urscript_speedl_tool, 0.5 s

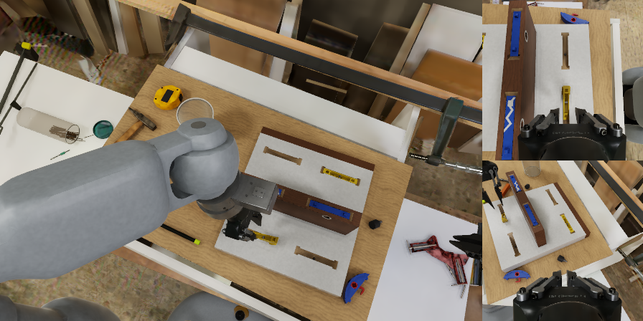R 352 588 93, -36 85 39, 73 0 68, 8. L 31 704 131, 29 95 -12, -35 -1 -93, 27. Camera 1161, 0 93 37, 100 0 0

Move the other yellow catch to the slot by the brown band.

speedl(in_tool([0.000, 0.000, 0.000, 0.00, 0.00, 0.00]), a=5) # right
rq_move(234) # right
speedl(in_tool([0.024, -0.001, 0.044, 0.00, -0.02, 0.00]), a=5) # left
rq_move(187) # left
